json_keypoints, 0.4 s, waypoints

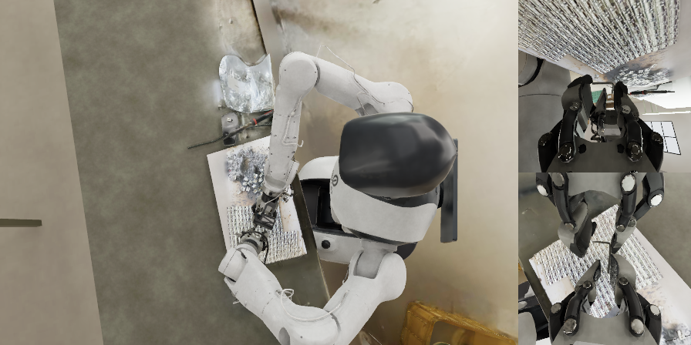R 339 150 140, 22 79 -57, 97 -26 0, 13. L 341 183 147, -16 -39 -91, 93 -38 0, 29. Camera 326 157 1356, 3 -16 -99, -99 -12 -1
{"right": {"points": [312.6, 55.2, 209.0, 322.6, 154.5, 140.3, 354.6, 145.9, 140.4]}, "left": {"points": [359.7, 229.6, 256.1, 363.6, 173.3, 147.4, 318.5, 191.7, 147.2]}}

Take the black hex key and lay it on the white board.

{"right": {"points": [312.7, 55.3, 209.1, 325.4, 153.8, 140.4, 351.7, 146.6, 140.4]}, "left": {"points": [359.9, 229.8, 256.1, 379.5, 167.1, 147.5, 302.9, 198.6, 147.1]}}
